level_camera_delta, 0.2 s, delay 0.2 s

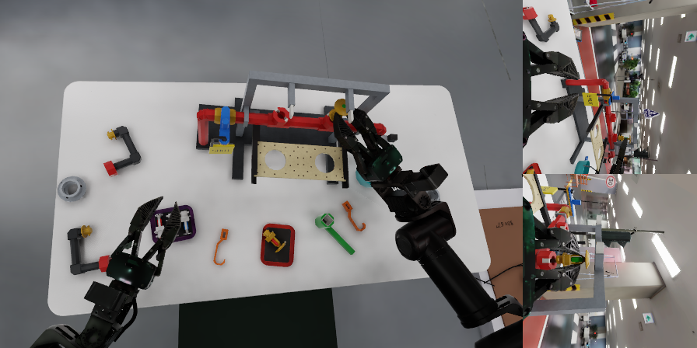R 270 592 298, -68 -25 68, 71 -1 71, 19. L -85 671 107, 36 11 93, 93 0 -36, 28. Camera 850, 16 95 25, 99 -16 0

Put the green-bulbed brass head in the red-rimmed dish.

R506500490498499499481 L500500500500500500501
